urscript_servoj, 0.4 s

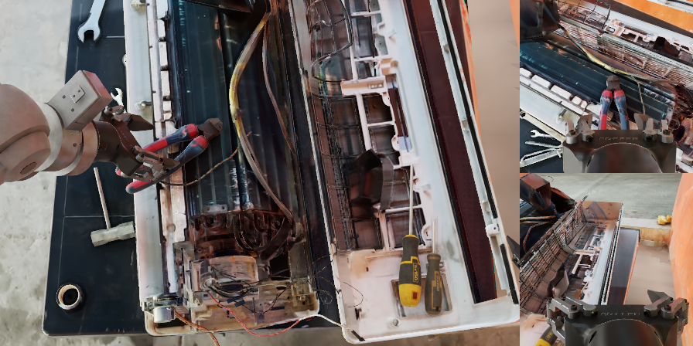R joints -121 73 71 135 21 -31 -37, 304 -338 221, 80 22 -56, 27 -96 0, 102. L joints -36 -16 93 -117 -73 39 13, 429 178 219, 30 -44 -85, -83 -56 0, 66. Camera 92 46 1063, 33 0 -94, -1 -100 0
servoj([-2.1118, 1.2700, 1.2366, 2.3567, 0.3641, -0.5449, -0.6387]) # right
rq_move(0) # right
servoj([-0.6345, -0.2734, 1.6293, -2.0481, -1.2725, 0.6798, 0.2206]) # left
rq_move(89) # left

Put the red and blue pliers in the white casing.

servoj([-0.5635, -0.3532, 1.6370, -2.0074, -1.3157, 0.6167, 0.1390]) # left
rq_move(85) # left
